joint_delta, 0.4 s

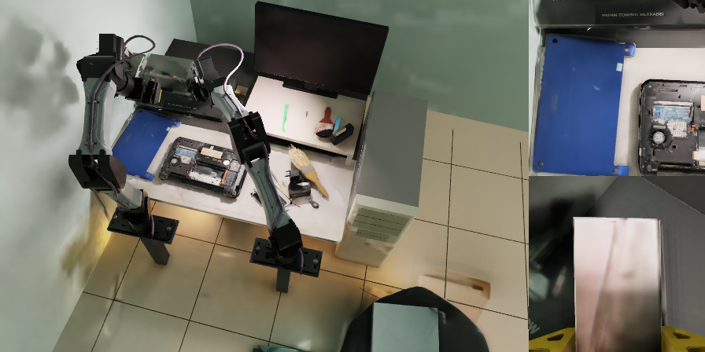R joints 39 146 130 -31 1 0, 512 174 83, 54 41 -73, 61 -79 1, 35. L joints 13 77 97 -83 6 11, 275 276 306, 47 -1 -88, 1 -100 1, 94. Camera -473 -274 1284, 49 12 -86, 23 -97 0

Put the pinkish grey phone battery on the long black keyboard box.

R499527502531487497465
